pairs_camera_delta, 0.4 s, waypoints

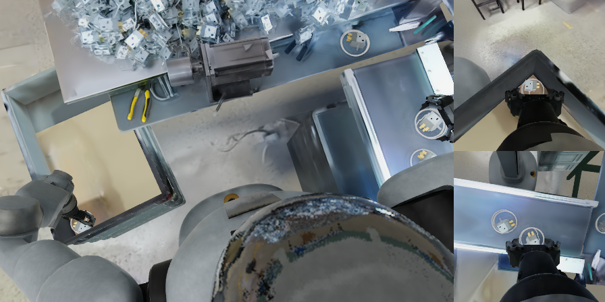R 550 -73 958, 1 18 98, -40 -90 16, 86. L -531 261 1272, -11 50 86, -96 -27 4, 94. Camera 910, 0 -17 -98

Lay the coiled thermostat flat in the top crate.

R: position x=-60 y=+1 z=-51 rotation rx=-7.8 ry=-1.6 rz=+8.0 grip=-18 | L: position x=+20 y=-45 z=-83 rotation rx=+0.1 ry=+0.5 rz=+0.3 grip=+1
